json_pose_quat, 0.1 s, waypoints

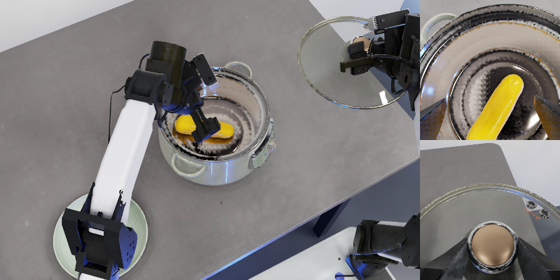R 332 -445 251, 78 -13 -61, -18 -98 -2, 46. L 402 -138 153, 10 -59 -80, -99 3 -14, 87. Camera -77 96 995, 42 -21 -88, -45 -89 0
{"right": {"position": [0.332, -0.445, 0.251], "rotation": [0.033, 0.892, -0.086, 0.442], "gripper": 0.046}, "left": {"position": [0.402, -0.138, 0.153], "rotation": [0.171, 0.644, -0.698, 0.261], "gripper": 0.087}}

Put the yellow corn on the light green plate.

{"right": {"position": [0.332, -0.445, 0.252], "rotation": [0.034, 0.893, -0.085, 0.441], "gripper": 0.000}, "left": {"position": [0.386, -0.135, 0.132], "rotation": [0.197, 0.636, -0.714, 0.216], "gripper": 0.088}}
